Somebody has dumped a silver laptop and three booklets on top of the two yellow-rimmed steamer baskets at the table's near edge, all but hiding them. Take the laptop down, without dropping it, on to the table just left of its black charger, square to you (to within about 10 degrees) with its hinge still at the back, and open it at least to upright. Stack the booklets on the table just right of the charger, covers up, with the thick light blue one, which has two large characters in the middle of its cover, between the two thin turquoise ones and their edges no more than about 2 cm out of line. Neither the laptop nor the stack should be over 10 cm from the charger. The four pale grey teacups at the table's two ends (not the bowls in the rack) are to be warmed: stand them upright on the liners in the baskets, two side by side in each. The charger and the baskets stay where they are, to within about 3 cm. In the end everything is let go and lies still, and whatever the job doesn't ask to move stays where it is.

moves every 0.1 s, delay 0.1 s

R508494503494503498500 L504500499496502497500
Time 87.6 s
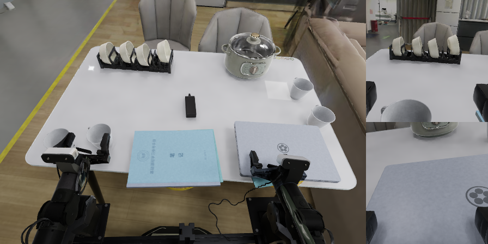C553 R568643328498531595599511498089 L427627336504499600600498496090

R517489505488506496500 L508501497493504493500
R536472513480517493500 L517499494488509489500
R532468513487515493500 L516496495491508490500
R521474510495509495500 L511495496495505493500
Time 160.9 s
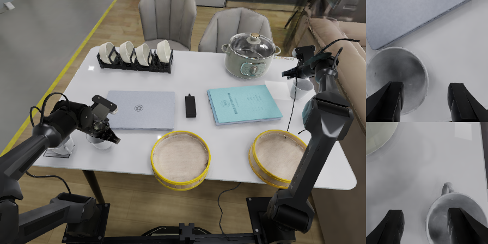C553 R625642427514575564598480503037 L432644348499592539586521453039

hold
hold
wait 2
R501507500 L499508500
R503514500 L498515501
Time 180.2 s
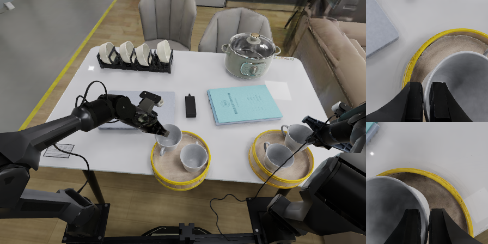C553 R607642339506592539577520439006 L481642349544585528577481439005

R501520501 L501522499
R500515501 L501516498
R499514500 L500514498
R498510500500500500519 L500510497499500500519
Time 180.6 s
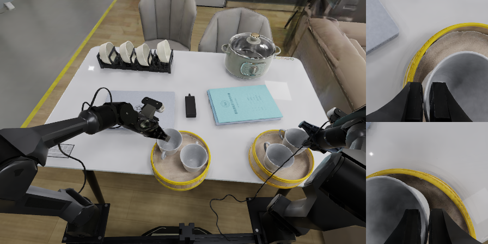C553 R608647339506592539577521439006 L481648349544585528577480439005

R498506500499500500519 L499507496498500500519
R497505499499500500512 L499506495498501500512
R497505498 L498506494
R498505497 L498506494
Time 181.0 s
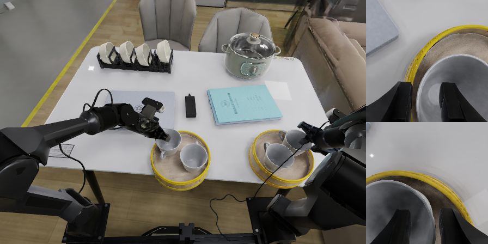C553 R608647340507591540577521439024 L482648350545584529577480439023

R497505497 L497507494
R498505497 L497506495
R499504498 L498505496
R500502498 L499503497
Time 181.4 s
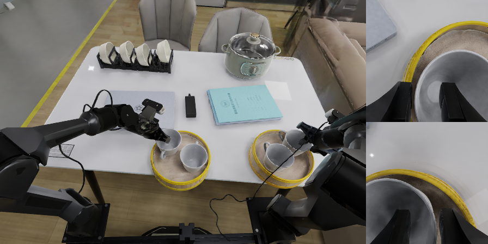C553 R607648340506592540576521439024 L481649349545585528576480438023

R500501499 L499502497
L500502498
hold
hold
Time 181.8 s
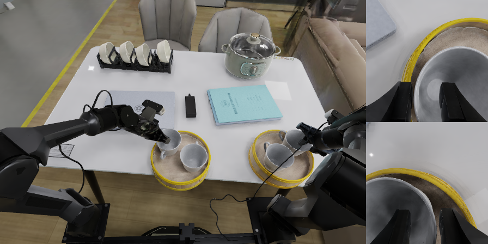C553 R607648340507592539577521439024 L481649348545585527576480438023

hold
hold
R500498499 L498489501
R501496499 L496478503
R501492498 L493463504502502501500
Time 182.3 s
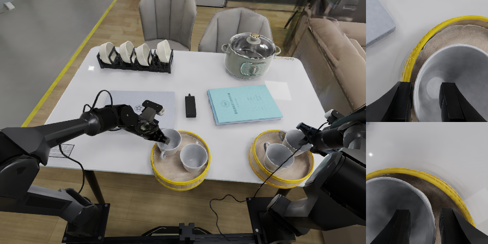C553 R607649339507592539577520439024 L481649348545586525576478438023

R502488498 L490451506505504501500
R503484498 L468462510510505505511
R503482498 L448478514513505508511
R502480498 L432490518515504510515
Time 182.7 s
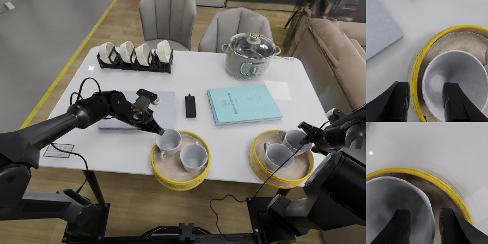C553 R608646339506592538577520439024 L473637351543585529574485435033

R502479498 L425496518514503512510
R501476499 L425501517511501511512
R500475499 L426505517509500511508
R499474499 L428514516504500510509
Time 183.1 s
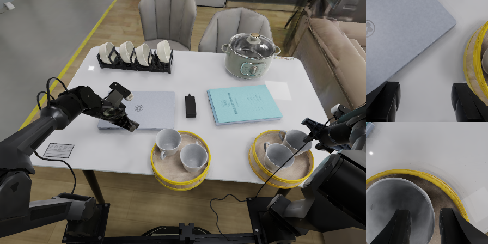C553 R608640339506592538577520439024 L447638359533585540574503433049

R499473499 L430521516500500508505
R498474499 L434534515494501505500
R498475500 L438540515492502502500
R498477500 L444540514492504500500
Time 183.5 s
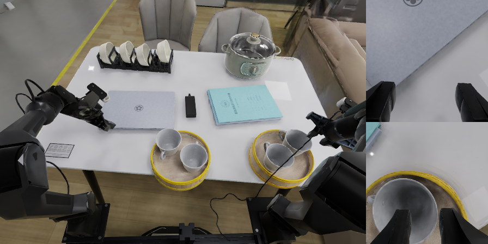C553 R608634339506592538576520439024 L424648364526589537574507433054

R497478500 L449539513493504498500
R497480500 L464536510495504497500
R497481500 L476533507497503497500
R497483500 L489528504499502497500
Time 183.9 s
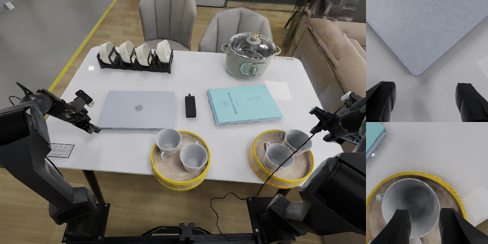C553 R608629339506592538576520438024 L409662368528592529572501431054

R498484500 L497523503
R498486499 L501517502
R498487499 L504514499
R498490499 L505508498
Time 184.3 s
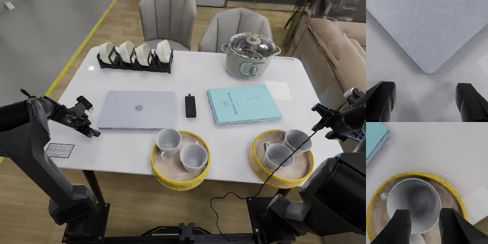C553 R607626339506592538576520439024 L407670370528591530571501430054

R498492500 L505502497
R499493500 L506498497
R499493500 L506498497
R499493500 L506498497
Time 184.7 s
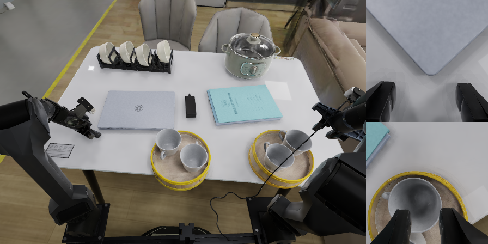C553 R607625339506592538576520438024 L407671370528591530571502430054

R499494499 L506498497
R499495499 L506498497
R499497500 L505498497
L504498497
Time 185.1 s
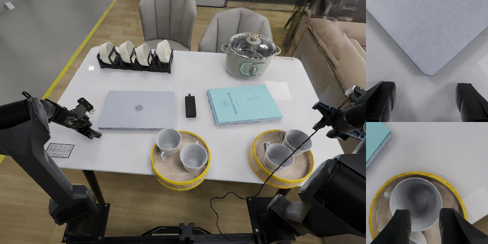C553 R607624339507592538576520439024 L408671369529591530572500430054

L503498498
L501498499
L500498500
L500498501
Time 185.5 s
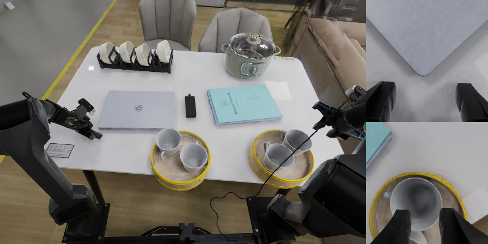C553 R607624339507592539577520439024 L409671369530591529571499430054

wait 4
L503500506
L507501512
L508501515
L509501516
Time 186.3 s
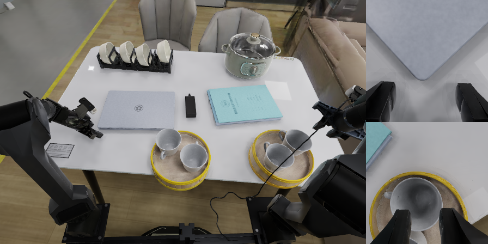C553 R607624339507592539576520439024 L410670370530591529570500429054

L508502515500499501495
L507503514500499501495
L504503513501499501495
L503503511501499501495
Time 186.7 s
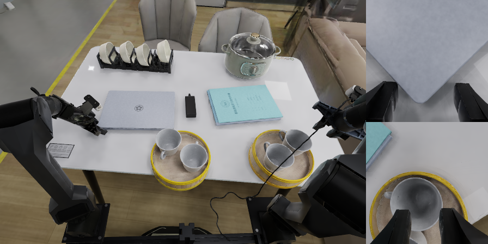C553 R607624339507592539576520439024 L413670373530591529571499429049

L504502511501500501495
L506501511500500501495
L506501510500500500495
L506501509500501500495
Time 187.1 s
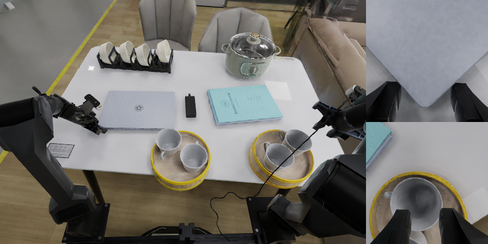C553 R607624339507592539576520439024 L413670374529591529572500430044

L506501509501501500495
L506501509501501500495
L506501509501501500507
L506501509
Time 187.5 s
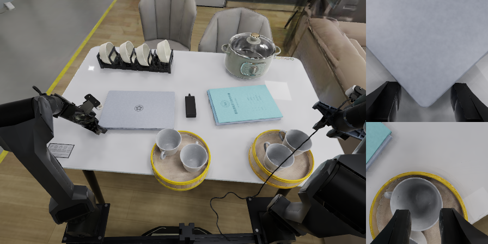C553 R607624339507592539576520439024 L413670374529591529571500430044

L506501509
L506501509
L506501509
L506501509
L506501509
L506501509
L506501509
L507498510501501499500
L508495511500501498500
L509492511500501496500
L510489512499501495500
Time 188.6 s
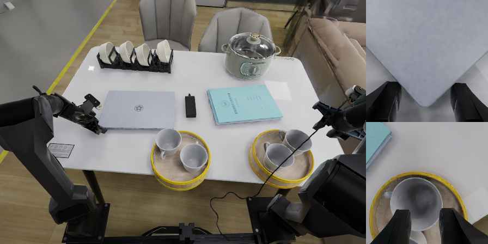C553 R607624339507592539576520439024 L413670374530591528571499429043

L510485512500500493500
L511480513500499492500
L510474513500499490500
L509470513499499489500
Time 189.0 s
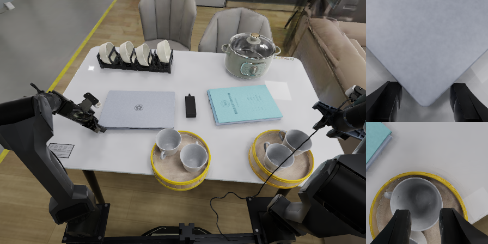C553 R607624339507592539576520439024 L413668374534591524571492430042

L509468513500498488500
L508468512500498489500
L508475512501498492500
L508481512502499494500
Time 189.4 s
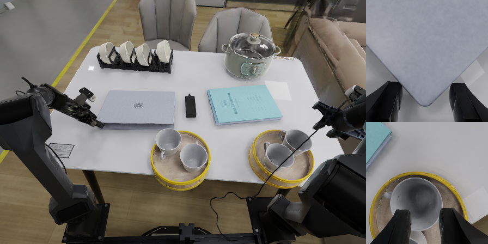C553 R607624339507592539576520439024 L413662375542588521571483431042

L508486511503499496500
L508488511503499497500
L508489511503499497500
L508489511503499497500
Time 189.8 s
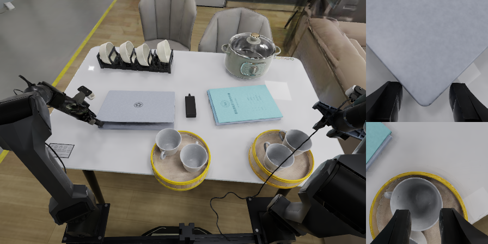C553 R607624339507592539576520439024 L413661375543588521571482432042

L507490510503499497500
L507492509503500498500
L506494507503500498500
L506496505
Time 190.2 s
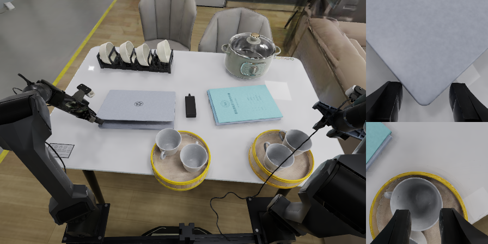C553 R607624339507592539576520439024 L413660376543587522572481433042

L506496504
L506496504
L506496504
L506496504
L506496504
L506496504
L506496504
L506496504
L506496504
L503498502501500499518
L500499500500500500518
L494501491500500501518
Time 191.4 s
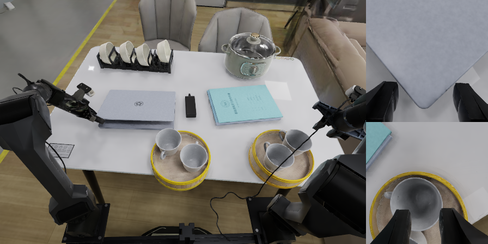C553 R607624339507592539576520439024 L415658378545586524571481433058

L484506478498500502510
L477507464498500504510
L472508454498501506506
L480501460505501515505
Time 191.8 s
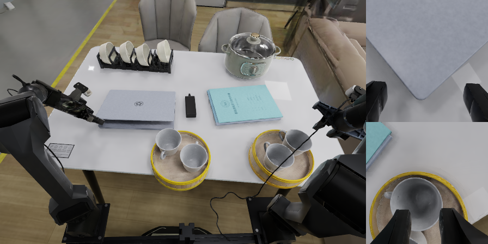C553 R607624339507592539576520439024 L411656373544586527573483433072

L489495470511502525500
L500495482516503531500
L506498491518504534500
L510504495519506534500
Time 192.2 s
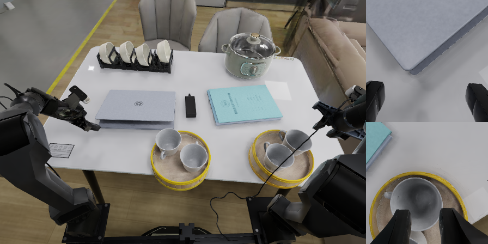C553 R607624339507592539576520439024 L414651367525587542571513431074

L511506498520507534500
L511507500522509533507
L512506502524512533507
L513505504526513532506
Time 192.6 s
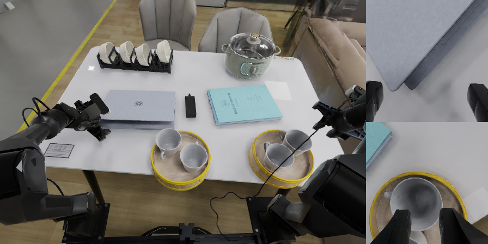C553 R607624339507592539576520439024 L424651365508579561554548431081

L515502506528513531500
L517499508529514529505
L522495511531517528500
L527492512532519526500
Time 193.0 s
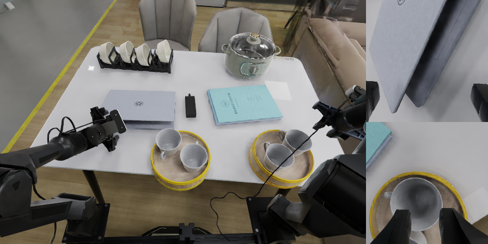C553 R607624339507592539576520439024 L433654364502562578528575440086

L528492511532519525500
L525490516528517521500
L523488522525515517500
L516487526519512512500
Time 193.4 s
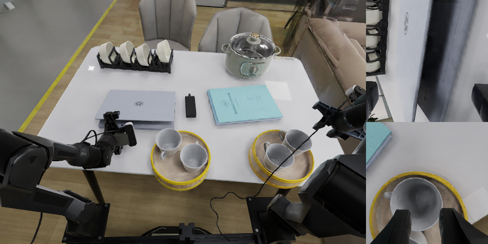C553 R607624339507592539576520439024 L439655367503545589506589455086

L512488528514509508500
L510486530512508505500
L508487531511507504500
L507486529511507504500
